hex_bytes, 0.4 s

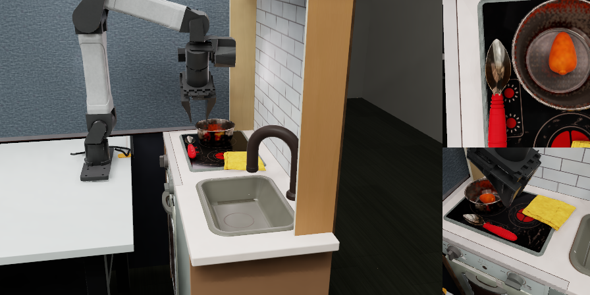R -61 383 1223, -4 90 44, 99 -1 11, 38. Camera 496, 0 36 93, 100 0 0

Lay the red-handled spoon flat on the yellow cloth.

80D80E7F67F280A7F17C8
